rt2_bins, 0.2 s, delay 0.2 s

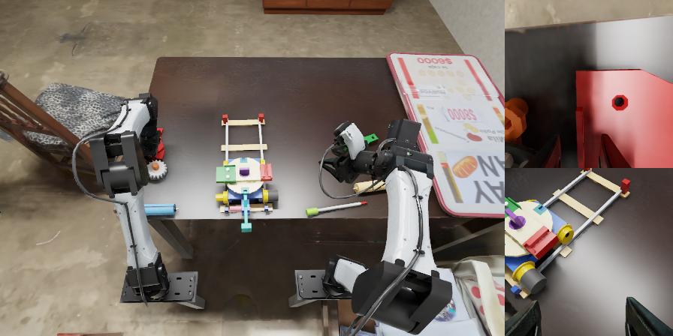R 288 -228 246, 55 55 -62, 70 -71 -1, 55. L 440 353 36, -4 27 -96, 100 -6 -6, 26. Camera -98 -2 843, 51 -2 -86, -2 -100 2

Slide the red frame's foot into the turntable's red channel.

0 128 128 128 128 128 128 112 128 129 128 129 128 128 197
